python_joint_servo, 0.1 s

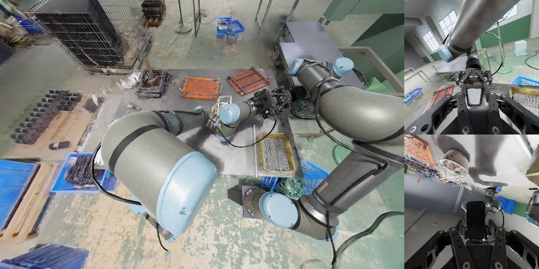R joints -104 -129 -70 -154 144 -15, 498 -320 240, -38 92 -9, -86 -39 -33, 67. L joints -122 -115 -110 24 66 30, 479 -309 274, 49 -82 -31, -86 -38 -34, 46. Camera 66 6 753, 41 6 -91, 6 -100 -4
right.servo_j([-1.815, -2.254, -1.225, -2.695, 2.512, -0.256])
right.gripper.move(0.067)
left.servo_j([-2.128, -2.011, -1.920, 0.422, 1.147, 0.522])
left.gripper.move(0.046)

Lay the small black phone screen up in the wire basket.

right.servo_j([-1.820, -2.254, -1.215, -2.705, 2.506, -0.257])
left.servo_j([-2.125, -1.997, -1.929, 0.417, 1.144, 0.523])
left.gripper.move(0.005)
